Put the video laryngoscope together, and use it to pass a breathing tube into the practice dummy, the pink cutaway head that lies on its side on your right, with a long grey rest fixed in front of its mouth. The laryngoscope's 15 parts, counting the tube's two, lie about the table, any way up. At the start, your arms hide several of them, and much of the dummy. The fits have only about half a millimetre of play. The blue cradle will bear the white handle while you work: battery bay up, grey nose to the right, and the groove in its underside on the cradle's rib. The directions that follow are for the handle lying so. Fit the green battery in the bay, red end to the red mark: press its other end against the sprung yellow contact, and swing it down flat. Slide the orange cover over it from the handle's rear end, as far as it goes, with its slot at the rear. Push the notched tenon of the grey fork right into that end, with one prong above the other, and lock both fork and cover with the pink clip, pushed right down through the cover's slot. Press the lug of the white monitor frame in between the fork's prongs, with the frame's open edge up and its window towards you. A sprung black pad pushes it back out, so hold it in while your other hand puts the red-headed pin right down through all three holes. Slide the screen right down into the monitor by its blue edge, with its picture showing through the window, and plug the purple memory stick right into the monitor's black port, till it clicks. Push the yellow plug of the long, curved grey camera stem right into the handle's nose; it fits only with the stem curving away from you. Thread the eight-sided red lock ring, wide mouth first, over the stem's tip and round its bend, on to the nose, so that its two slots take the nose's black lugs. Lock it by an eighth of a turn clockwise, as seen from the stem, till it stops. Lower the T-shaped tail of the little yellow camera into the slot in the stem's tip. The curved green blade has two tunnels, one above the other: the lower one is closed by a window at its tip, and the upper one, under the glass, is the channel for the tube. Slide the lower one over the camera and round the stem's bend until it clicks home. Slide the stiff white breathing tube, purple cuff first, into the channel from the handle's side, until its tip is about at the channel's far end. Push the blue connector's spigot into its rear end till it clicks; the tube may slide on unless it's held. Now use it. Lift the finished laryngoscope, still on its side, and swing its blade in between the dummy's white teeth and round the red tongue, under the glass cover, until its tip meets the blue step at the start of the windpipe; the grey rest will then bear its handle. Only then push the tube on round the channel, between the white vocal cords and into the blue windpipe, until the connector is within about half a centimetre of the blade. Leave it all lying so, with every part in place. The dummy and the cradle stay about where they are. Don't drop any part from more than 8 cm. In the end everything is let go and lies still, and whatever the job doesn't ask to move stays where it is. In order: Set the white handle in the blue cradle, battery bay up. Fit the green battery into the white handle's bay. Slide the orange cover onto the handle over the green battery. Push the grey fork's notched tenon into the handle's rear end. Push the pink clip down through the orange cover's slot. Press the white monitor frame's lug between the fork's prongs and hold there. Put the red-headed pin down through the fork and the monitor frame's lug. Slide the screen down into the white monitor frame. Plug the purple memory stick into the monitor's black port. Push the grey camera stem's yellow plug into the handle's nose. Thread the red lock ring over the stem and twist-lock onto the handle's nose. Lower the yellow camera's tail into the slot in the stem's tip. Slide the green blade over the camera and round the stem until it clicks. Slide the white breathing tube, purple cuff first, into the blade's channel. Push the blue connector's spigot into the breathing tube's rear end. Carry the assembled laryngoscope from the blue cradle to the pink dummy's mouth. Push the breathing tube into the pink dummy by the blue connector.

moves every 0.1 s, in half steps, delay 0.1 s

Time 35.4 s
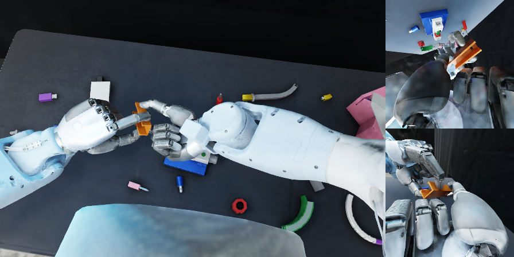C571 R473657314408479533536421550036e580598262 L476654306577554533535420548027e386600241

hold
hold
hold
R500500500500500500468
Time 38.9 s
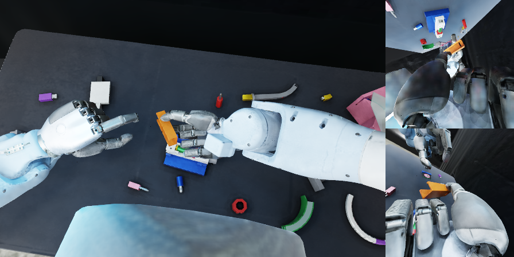C571 R489661309400499507503402519029e587587260 L470650304577554533535420548039e382599235

R591528479561468456490
R591530479561468456490
R590534480563468457490
R591536479564468455490
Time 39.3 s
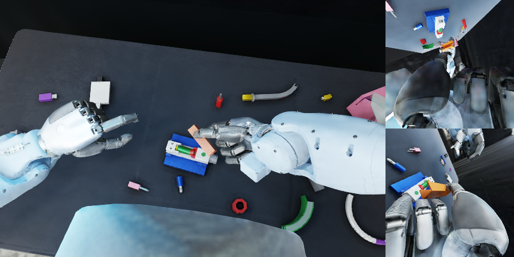C571 R509668304406533490472409470029e593576256 L470650304577554533535420548039e382599235

R590536477562468454490
R590538477561468456490
R590544477563466457490e509492492
R590548477561466456490e503504500
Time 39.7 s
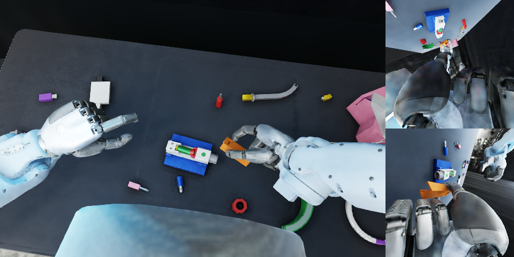C571 R528676300426567492460447425029e595570254 L470650304577554533535420548039e382599235

R581548479554472461490
R567544481548474466490
R549536485535480474490
R536526489523486482490
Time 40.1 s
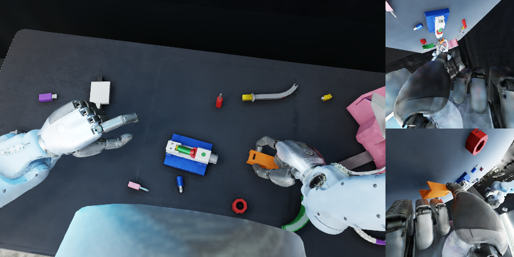C571 R544685296447585508469490405029e593573255 L470650304577554533535420548039e382599235

R518512496513494492490e508516496
R506502499e512508491
hold
hold
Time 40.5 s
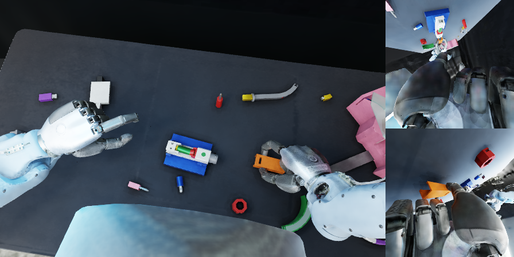C571 R548688295452587513473500404029e593576256 L470650304577554533535420548039e382599235

hold
R500506500
R500514500499498502490
R500518500
R501518498e522522484
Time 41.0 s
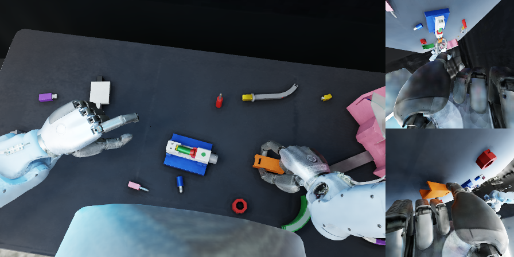C571 R548690295451586513474499403029e594577256 L470650304577554533535420548039e382599235

R501510498e522516484
R503502500
hold
hold
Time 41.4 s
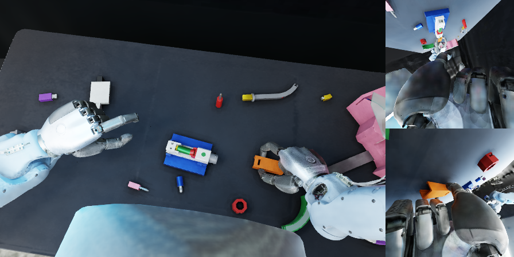C571 R548691295451586513474499403029e596580254 L470650304577554533535420548039e382599235

R500500500500500500515
R500500500500500500515
R500500500500500500514
hold
hold
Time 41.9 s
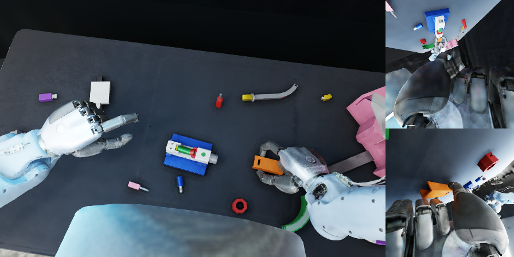C571 R548691295451586513474499403038e596579254 L470650304577554533535420548039e382599235

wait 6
R506486499
R510470497
R523456502 L525510496493496502500
R534450508e547464448 L552520494484494505500
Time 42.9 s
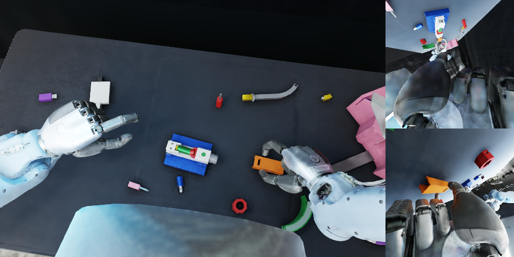C571 R549687294451586512474499403039e599576251 L471650304577555533535420549039e382599235

R562460527e558480436 L582532487473492510500e518530513
R588474546 L602540484468488513500e526538522
R586480545 L609544482466488512500
R576484539 L610540483466488512500
